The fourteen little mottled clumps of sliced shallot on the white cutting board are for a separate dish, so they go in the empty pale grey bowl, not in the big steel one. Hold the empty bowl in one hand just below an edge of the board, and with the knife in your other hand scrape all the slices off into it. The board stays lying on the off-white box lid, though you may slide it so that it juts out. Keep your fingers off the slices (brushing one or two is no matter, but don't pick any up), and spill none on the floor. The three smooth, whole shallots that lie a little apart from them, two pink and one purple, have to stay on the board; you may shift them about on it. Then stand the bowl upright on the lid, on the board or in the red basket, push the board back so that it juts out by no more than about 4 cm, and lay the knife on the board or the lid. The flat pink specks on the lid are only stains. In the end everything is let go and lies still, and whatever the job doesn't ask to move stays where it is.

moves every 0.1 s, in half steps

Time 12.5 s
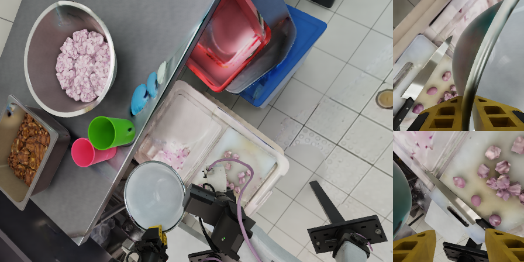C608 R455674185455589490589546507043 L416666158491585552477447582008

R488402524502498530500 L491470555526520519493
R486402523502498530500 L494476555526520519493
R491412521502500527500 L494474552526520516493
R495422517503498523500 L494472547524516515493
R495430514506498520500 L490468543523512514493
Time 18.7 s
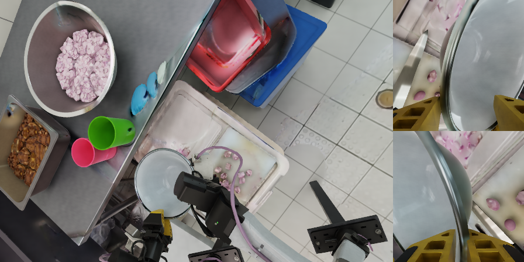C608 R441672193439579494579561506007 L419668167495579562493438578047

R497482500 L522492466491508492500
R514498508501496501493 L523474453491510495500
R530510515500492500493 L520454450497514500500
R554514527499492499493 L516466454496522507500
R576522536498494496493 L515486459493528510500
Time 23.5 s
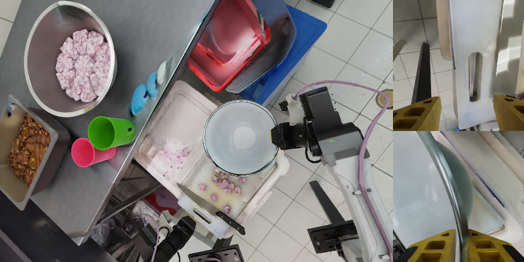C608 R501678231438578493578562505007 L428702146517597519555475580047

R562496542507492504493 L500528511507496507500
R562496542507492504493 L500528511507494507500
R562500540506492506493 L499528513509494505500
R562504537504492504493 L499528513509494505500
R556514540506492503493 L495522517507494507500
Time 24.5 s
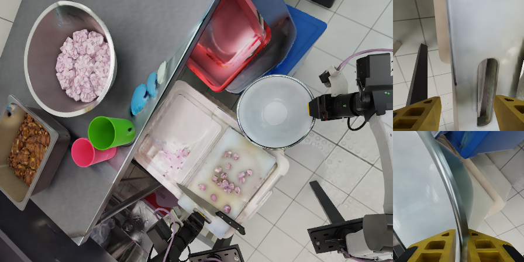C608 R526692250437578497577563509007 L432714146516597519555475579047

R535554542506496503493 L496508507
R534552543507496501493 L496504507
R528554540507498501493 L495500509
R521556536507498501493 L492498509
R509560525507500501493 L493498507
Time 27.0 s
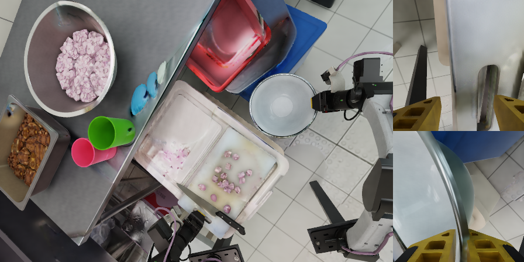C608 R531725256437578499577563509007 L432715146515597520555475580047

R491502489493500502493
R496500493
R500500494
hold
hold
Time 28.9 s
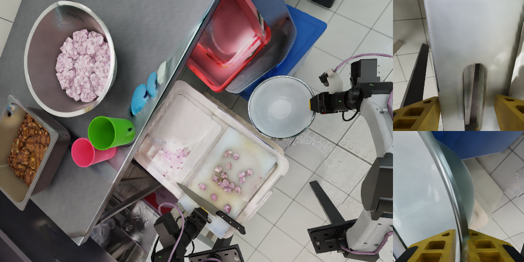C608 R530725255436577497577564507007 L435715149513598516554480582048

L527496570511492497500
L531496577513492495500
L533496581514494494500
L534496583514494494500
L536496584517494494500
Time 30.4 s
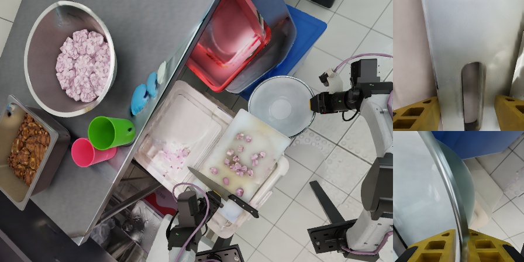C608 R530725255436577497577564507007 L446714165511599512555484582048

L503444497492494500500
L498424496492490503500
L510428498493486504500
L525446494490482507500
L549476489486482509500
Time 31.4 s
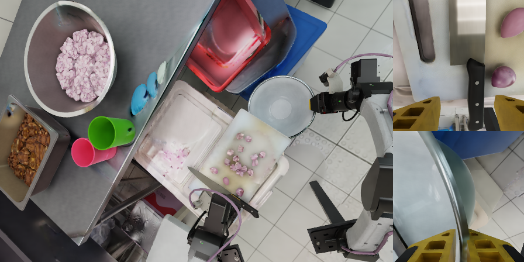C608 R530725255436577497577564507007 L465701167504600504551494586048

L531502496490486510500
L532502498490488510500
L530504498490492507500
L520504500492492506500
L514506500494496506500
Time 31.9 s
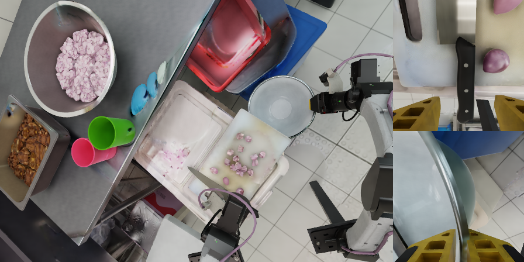C608 R530725255436577497577564507007 L472701167502600501549498587048

L513504501494498506500
L513504501496500504500
L511504503496500504500
L511504503
L510506504496500504500
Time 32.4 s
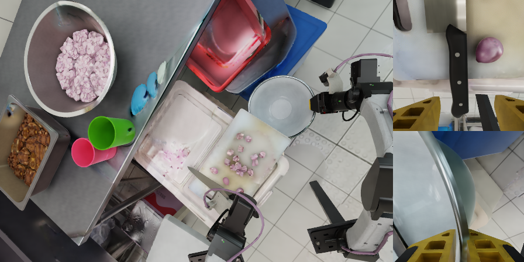C608 R530725255436577497577564507007 L476701167502600501551499586048

L504506501496500504500
L500506500496498504500
L496504499496498504500
L494504500496498504500
L494504500496498504500
L494504500496498504500
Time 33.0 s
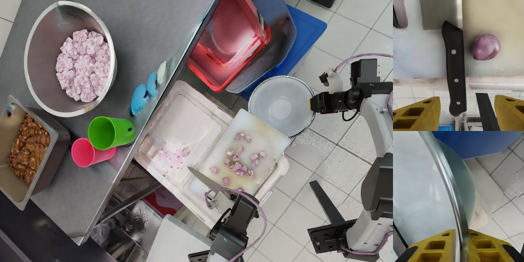C608 R530725255436577497577564507007 L477701167501600500551500586048

L494504500
L496504499
hold
hold
hold
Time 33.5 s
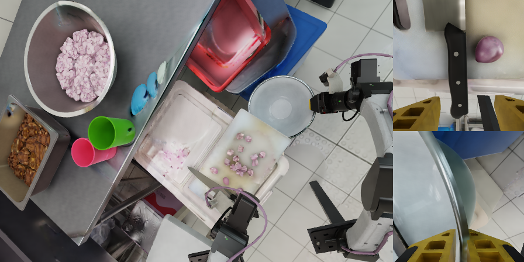C608 R530725255436577497577564507007 L476701167500600499551501586048

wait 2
L500510506506498497500
L500522511511496497500
L499536507511496497500
L497546500511498497500
L497546500508498497500
L500544503506500497500
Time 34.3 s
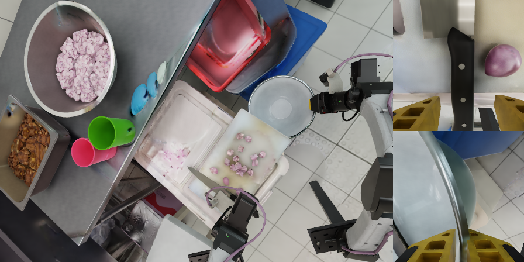C608 R530725255436577497577564507007 L476708166500600501549499587048

L500536500503500497500
L497536492499500501500
L496526490
L496518493
L497510497
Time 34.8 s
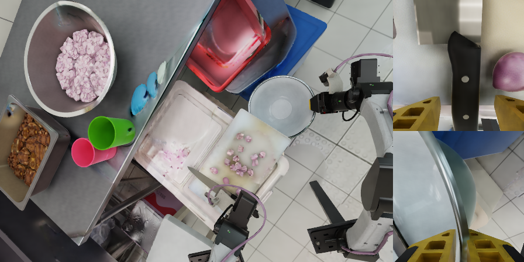C608 R530725255436577497577564507007 L475712166499600500549500587048

L498510496
L497510494500500500460
L497510494500500500460
L498506496500500500472
L500506497501502499478
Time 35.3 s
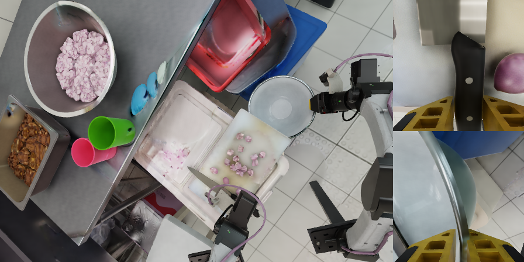C608 R530725255436577497577564507007 L475713166499600501549500587023

L498506496500500500478
L498504496499500499478
R497498500500498503493 L493488482493502502490
R494496500500498506493 L487470471487502505490
R492496500502500507493 L489444473489500503490
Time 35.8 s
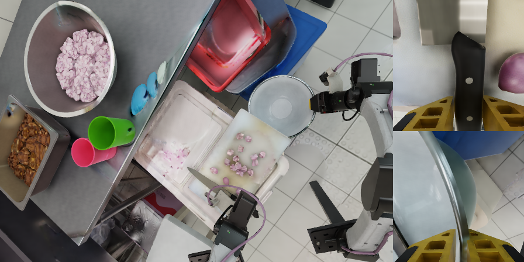C608 R530724255436577497576564509007 L474712164498600498549502587023

R489498497499500510493 L492416479493500502490
R487500496499500510493 L512402511511500491490
R487500493497500511493 L526402533525498482490
R487502493497500511493 L536424537533498477490
R488504492496500510493 L540442539538498472490
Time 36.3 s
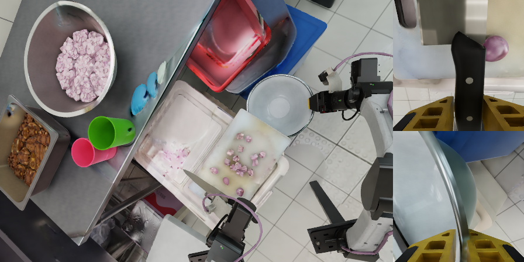C608 R529723256433574498574567509007 L476700166503600506548493587023

R491508492496500507493 L546452541545496468490
R494508492494500506493 L550458543549498466490
R494508492496500504493 L553458545552498466490
R496506493 L555454550554498463490
R494502494 L554448554557498463490
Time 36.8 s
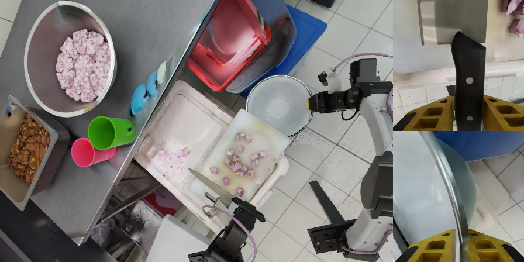C608 R529724255432573497573568508007 L481698168517594529543466584023

R496502496 L555444555557498463490
R496502496 L556438557559498462490
R497502494 L557434560561498462490
R497502494 L557428560563498460490
R498502496 L555422561566498460490
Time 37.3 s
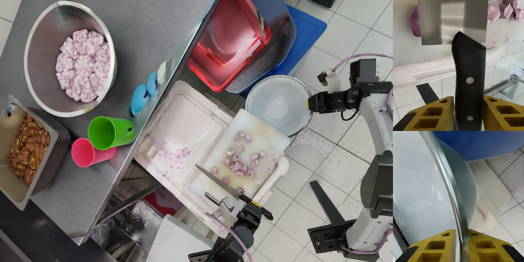C608 R528724255431572497572569508007 L488698172531580551534441573023

R498502496 L555414561567498459490
R498502496 L555410558567498459490
R500502497 L551412554564498462490
R501502496 L549416550560498463490
R501502496 L541434542550500471490
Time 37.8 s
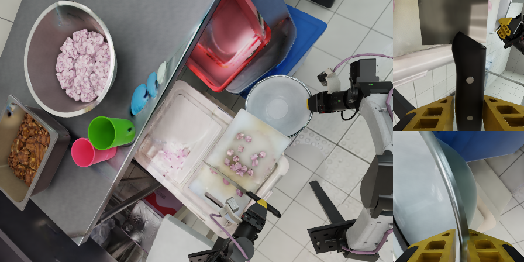C608 R528724255431572497572569508007 L493697175541563566525422558023

R500502497 L535454533540502475490
R500502497 L526466528532502481490
L523470525528502482490
L522466526528502482490
L523466528529502484490
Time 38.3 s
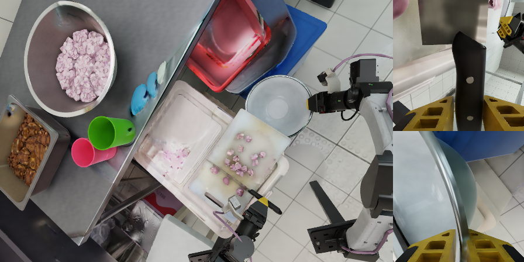C608 R528724255431572497572569508007 L494704175543557570522418553023

L522470526527502484490
L522470526525502485490
L523460528525502485490
L522462524521504487490
L520466517518504490490
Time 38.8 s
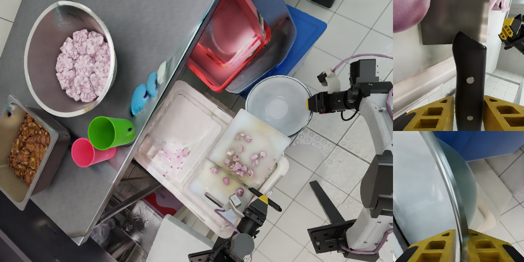C608 R528725255431572496572569508007 L494708175543555572521416551023

L519472515514504491490
L517476511513504493490
L516482510510504493490
L514486508508504494490
L514486508506504494490
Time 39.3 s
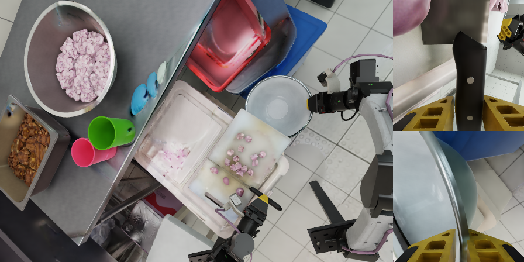C608 R528725255431572496572569507007 L494708176543553573521416549023

L514486505506504494490
L514486505506506494490
L514486505506506494490
L514486505506506494490
L513486504504504496490
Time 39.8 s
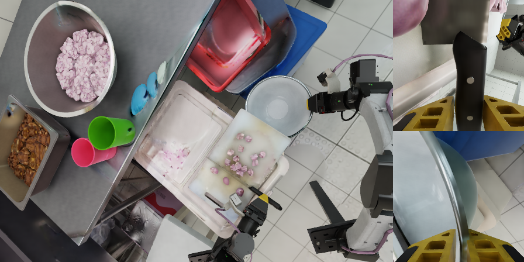C608 R528725255431572496572569507007 L494708176543553573521415549023

L513486504504504496490
L510486504504504496490
L510486504504504496490
L510488504
L507488504
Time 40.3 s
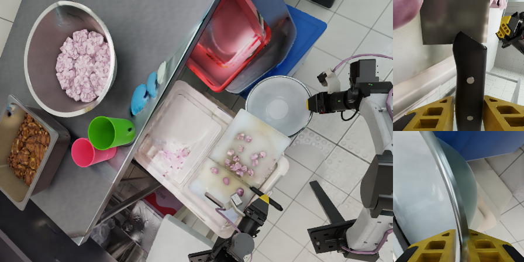C608 R528725255431572496572569507007 L495708176545552573521415548023

L506488506
L504488507
L503490506
L502490507
L502490507
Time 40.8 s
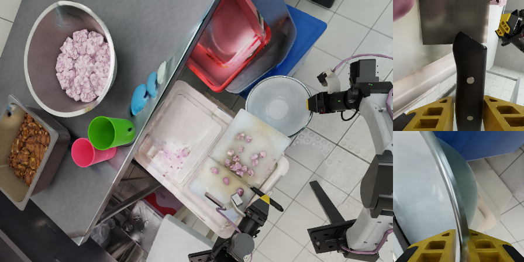C608 R528725255431572496572569507007 L495708176546552572521415548023

L502492507
L500492506
L499494504
L499494504
L499496504
L499496504
L497496503
L499496501
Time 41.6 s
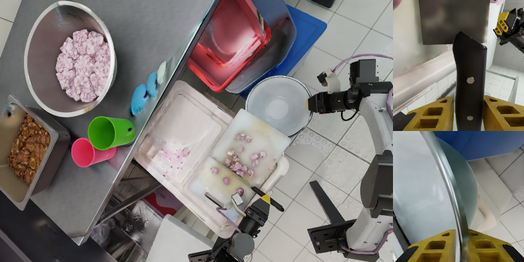C608 R528725255431572496572569507007 L496707176547551572520414547023

hold
hold
hold
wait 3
L507500510501500499490
L515498519504500498490
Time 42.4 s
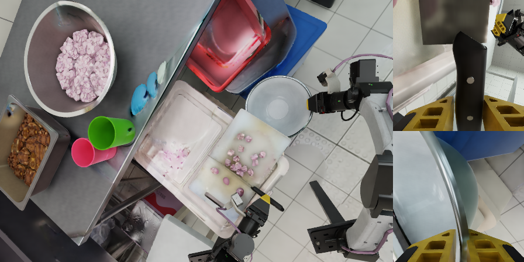C608 R528725255431572496572569507007 L496706177546550573520414547023

L522500532
L525506538
L528508538
L526510536501502499490
L526512533
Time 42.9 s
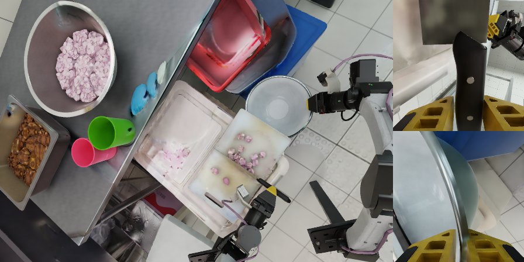C608 R528725255431572496572569507007 L501706185546547575518412544023

L526516533
L528516532
L528518532
L528520532
L528520532494504503490
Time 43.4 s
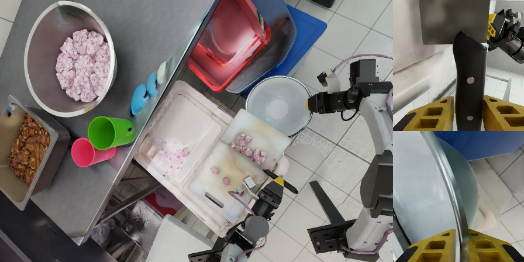C608 R528725255431572496572569507007 L507706193546546576517411543023

L528520532494504503490
L525522529493504504490
L516530515492504506490
L510536510489504506490
L510540507489504506490
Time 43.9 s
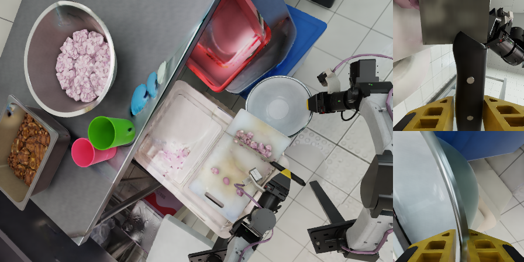C608 R528725255431572496572569507007 L511704200547543577515410540023

L512540508489504506490
L509542505487504507490
L506540503487504507490
L504540501489504506490
L504540501489504506490
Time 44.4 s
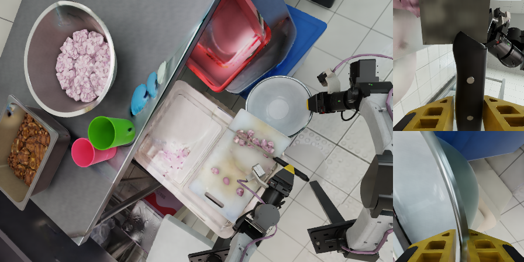C608 R528725255431572496572569507007 L514703204547541578515409539023

L506540503489504506490
L503540497489504506490
L500542494487504507490
L497544489487504507490
L497544489487504507490
L497544489487504507490
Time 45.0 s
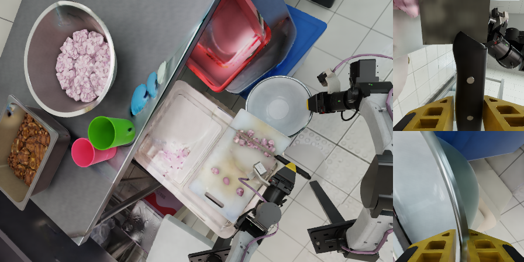C608 R528725255431572496572569507007 L515702205547541578514409538023

L497544489487504507490
L495542487486504506490
L494540486487502505490
L494538483487502505490
L493536485487500505490
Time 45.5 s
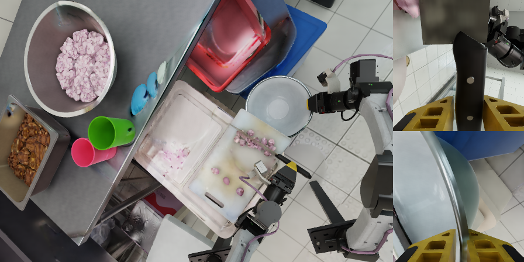C608 R528725255431572496572569507007 L516703206548540578516409537023

L493536485486500506490
L493534485487500505490
L493534485487500505490
L493532485487500505490
L493528487489500503490
L493528487489498503490
L493528487489498503490
L493526487489498503490
L493526487489498503490
L493526487489498503490
L493526487489498503490
L493526487489498503490
L494526489489500503490
L493526487490500504490
L494526489490500504490
L494524489490498504490
L494524489489498503490
L494524489489498503490
L494524489489498503490
L494524489490498504490
L494524489490498504490
L494524489490498504490
L493524490490498504490
L494524489490498504490
L494524489490498504490
L494524489490500504490
L493524490490498504490
L494524489490500504490
L494524489489500503490
L494524489489500503490
L494524489489500503490
L494524489489498503490
L494524489489498503490
L494524489492498503490
L494524489490498504490
L494524489490500504490
L494524489490498504490
L494524489489500503490
L494524489489500503490
L494524489489500503490
L494524489490498504490
L494524489490498504490
L494524489490498504490
L494522489489498503490
L494524489489498503490
L494524489489498503490
L494524489490498504490
L494524489490498504490
L494524489490498504490
L494524489489498503490
L493524490489498503490
L493524490489498503490
L494524489489500503490
L494524489489500503490
L494524489490498504490
L494522489490498504490
L494522489489498503490
L494524489489498503490
L494524489489498503490
L494524489489498503490
L494522489490498502490
L494524489489498503490
L494522489490498504490
L494524489489498503490
L494524489489498503490
L493522490490498502490
L494522489490498502490
L494524489489498503490
L494522489489498503490
L494522489489498503490
L494522492490498502490
L496522490490498502490
L494522492490498502490
L494522489490498502490
L494522492490498502490
L494522492490498502490
L494522492490498502490
L494522492490498502490
L494522492490498502490
L494522492490498502490
L494522492490498502490
L494520492490498502490
L491516486487498505490
L488508483485498507490
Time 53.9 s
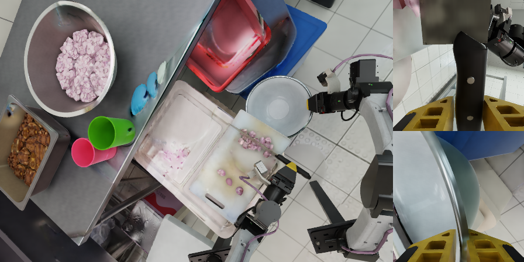C608 R528725255431572496572569507007 L515704205549542577517409538023

L488484483486496506490
L490460487490496502490
L490438490500494494490
L491414495515494487490
L490408490526494481490
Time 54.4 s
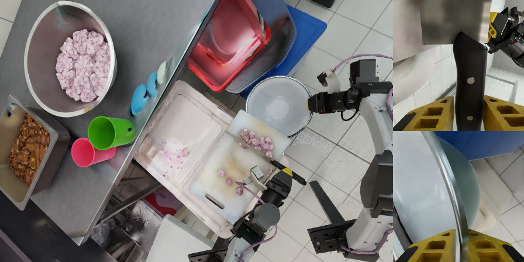C608 R528725255431572496572569507007 L512704200546552572520415549023

L488394489536494474490
L487396488540494472490
L494382494549494469490
L507378510552496466490
L513392515552498469490
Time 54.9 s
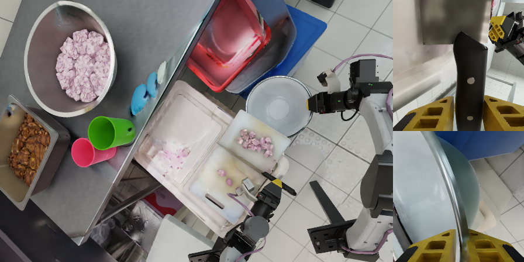C608 R528725255431572496572569507007 L505707190545551573516414549023

L519410526547498471490
L522430532543498475490
L522442535538498478490
L523450531532500478490
L520456525526500481490
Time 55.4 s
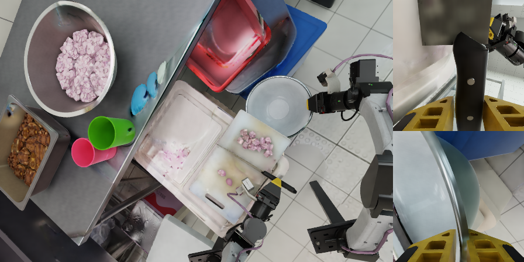C608 R528725255431572496572569507007 L505708191546540579511409540023

L520456519522502485490
L517460517518502487490
L517466514515502490490
L514476511511502491490
L514478511510502493490
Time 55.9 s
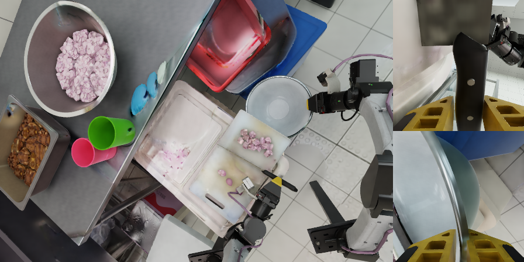C608 R528725255431572496572569507007 L505708192546537581509407537023

L513484510508502494490
L514490508506502497490
L513490507504504496490
L513488507504502496490
L513488507504502496490
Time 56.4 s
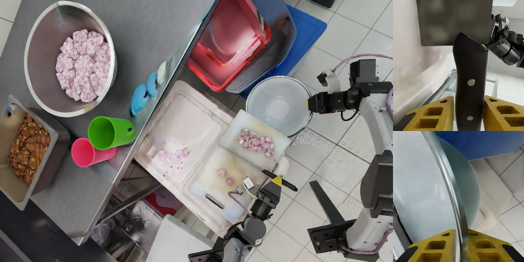C608 R528725255431572496572569507007 L506708193547535581509407536023

L513488507504504496490
L513488507
L511490505
L514488505
L513488504
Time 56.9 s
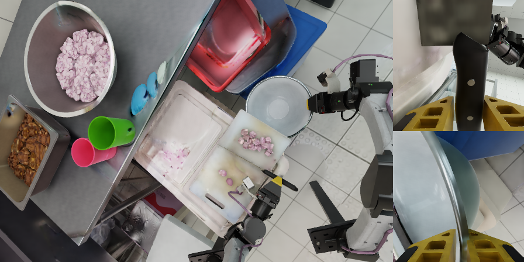C608 R528725255431572496572569507007 L506708193547535581508407535023

L514488505
L513488504
L513488504
L513488504
L513490504
L510490504
L509490505
L509490505
L509490503
L509490503
L507490501
L506490503
L506490503
L506490503
L506490503
L506490503
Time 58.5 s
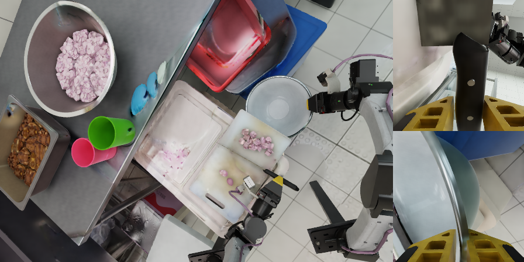C608 R528725255431572496572569507007 L507708193548535581509407535023

L504490501
L504490501
L504490501
L503490503
L503490503
L503490503
L504490501
L507494507501502499490
L512500511
L519502521500502500490
L522506526
L522506529
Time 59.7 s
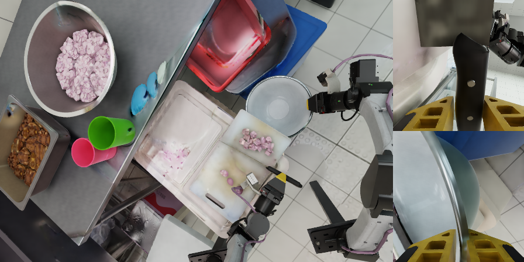C608 R528725255431572496572569507007 L509708196549534580508407535024

L520506531
L519508529
L518508531497502503490
L518508531
L519508532
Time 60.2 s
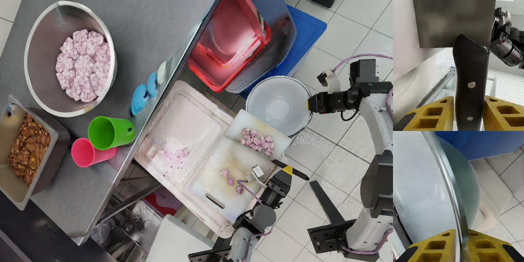C608 R528725255431572496572569507007 L514708203549534580508407535024

L518508534
L518508534
L515508534
L515508534
L515510534
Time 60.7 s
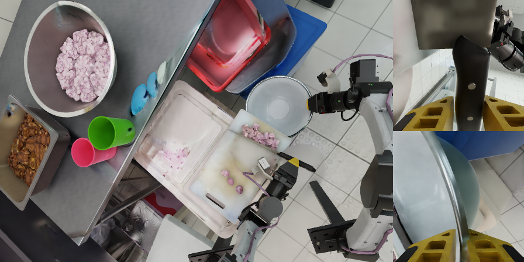C608 R528725255431572496572569507007 L519708209550535579507407536024

L514510535
L514510535500500506490
L514510535502498507490
L514508535502498507490
L511510535502498507490
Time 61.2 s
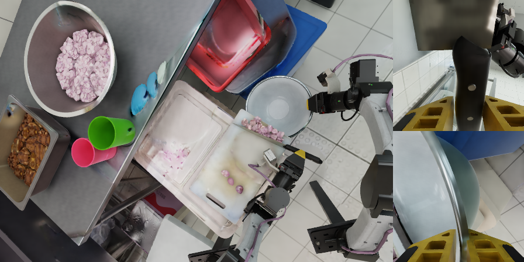C608 R528725255431572496572569507007 L523709215551535579507407537024

L509508534502498507490
L509508534502498507490
L508506535503498506490
L508506538504498507490
L508506538504498507490
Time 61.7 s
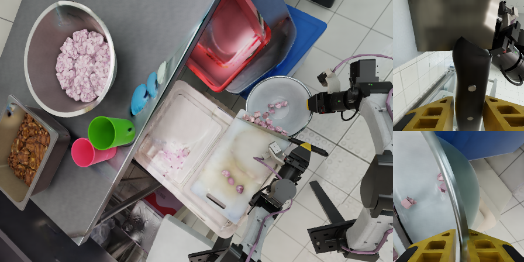C608 R528725255431572496572569507007 L527709221551536578507408538024

L500500500500500500490
L500500500
L494502492
L494500494
L493500496
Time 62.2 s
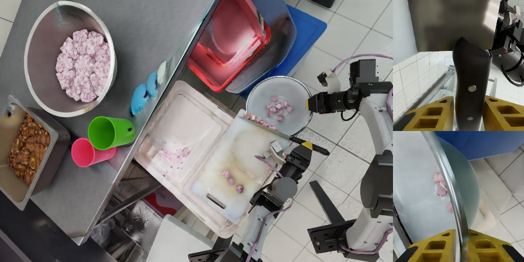C608 R528725255431572496572569507007 L528709222552536578507408539024

L491500497
L491500497
L491498497
L493500499
L493500499
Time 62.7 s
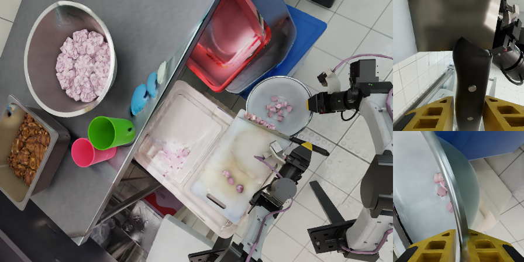C608 R528725255431572496572569507007 L528709221552536578507408538024

L494500500
L493500502
L493500502
L494500503
L496500502
L496500502
L496500502
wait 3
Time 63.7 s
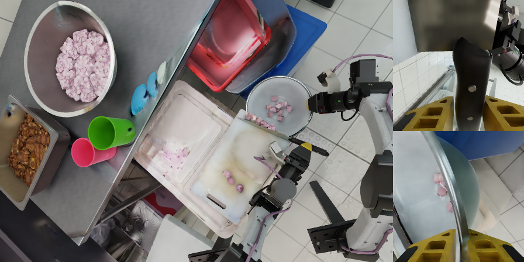C608 R528725255431572496572569507007 L527709221551536578507408538024

hold
hold
hold
hold
hold
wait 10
